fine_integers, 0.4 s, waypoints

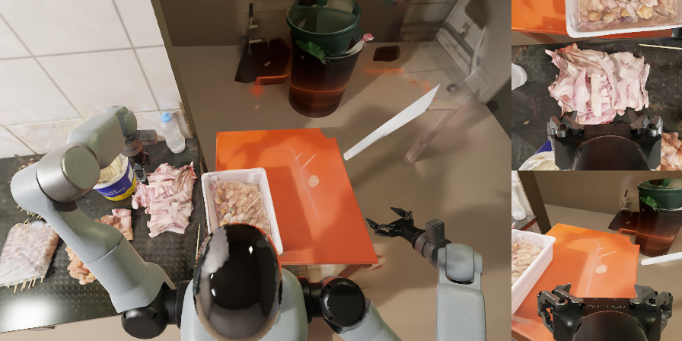R 298 -459 237, 74 33 -59, 38 -92 -3, 102. L 478 361 232, 1 1 -100, -100 -9 -1, 86. Camera -91 -23 1201, 51 -1 -86, -3 -100 0
29803,-45869,23715,-25898,-4951,-12952,10180,47839,36084,23212,-23095,21111,-62,8571

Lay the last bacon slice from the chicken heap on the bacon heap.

29802,-45868,23715,-25898,-4951,-12952,10180,47537,36021,22948,-23286,21116,7,9041
